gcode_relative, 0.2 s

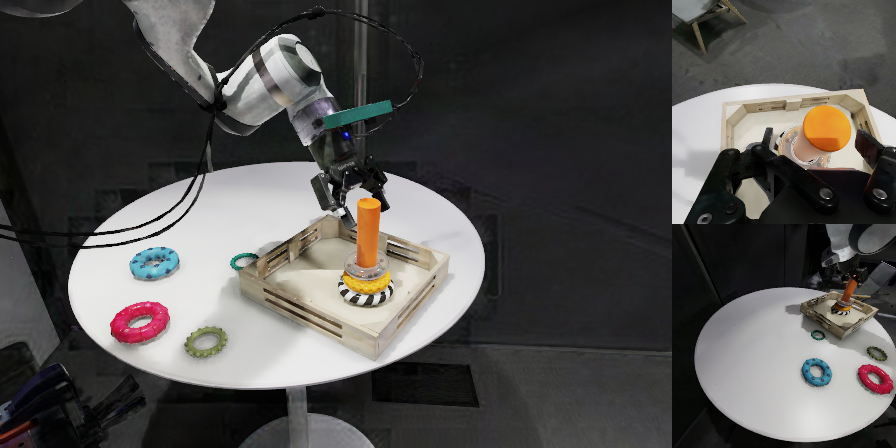R 698 -40 159, 1 -65 -76, -100 -3 2, 88. Camera 179 -485 531, 61 62 -49, 71 -70 0

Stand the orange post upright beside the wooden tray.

G4 P0
